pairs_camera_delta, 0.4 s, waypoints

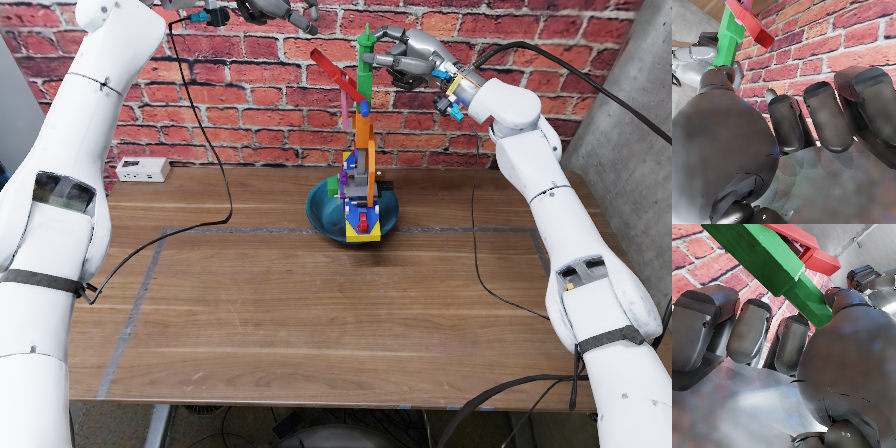R 55 -314 758, -100 0 1, -1 74 -67, 23, tips -19 -139 246, -16 -172 247, -3 -137 150, 18 -140 143, 34 -151 127. L -42 -347 717, 66 48 58, -1 -76 64, 41, tips -48 141 239, -47 190 238, -19 146 142, 0 150 131, 19 159 122. Camera 890, 0 -66 -75

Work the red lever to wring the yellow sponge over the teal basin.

R: position x=-1 y=-8 z=-13 rotation rx=+1.4 ry=-0.9 rz=+0.5 grip=-23 index index_x=+0 index_y=+0 index_z=+0 middle middle_x=+0 middle_y=+0 middle_z=+0 | L: position x=+0 y=+0 z=+0 grip=+3 thumb thumb_x=+0 thumb_y=+1 thumb_z=+0
